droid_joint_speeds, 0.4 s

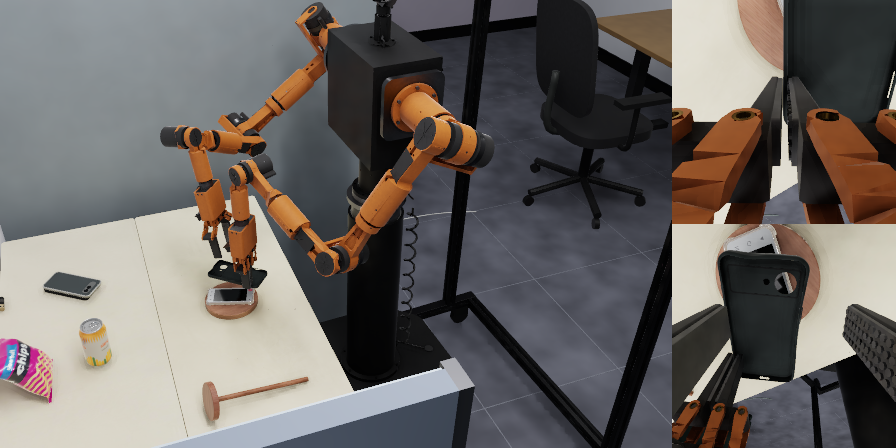R joints 147 -96 -117 -65 37 117 77, 423 -48 151, -11 19 -98, -63 -77 -8, 70. L joints -116 -103 152 -91 -19 113 -27, 394 60 111, 0 0 -100, -68 -73 0, 3. Torso joints 30. Base. Camera 753 1531 1319, -32 -76 -56, -92 38 0

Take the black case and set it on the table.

[-0.01, -0.01, -0.02, 0.01, 0.00, 0.08, 0.28, 0.00, 0.00, 0.00, 0.00, 0.00, 0.00, 0.00, 0.00, 1.00, 0.000, 0.000, 0.000, 0.000]
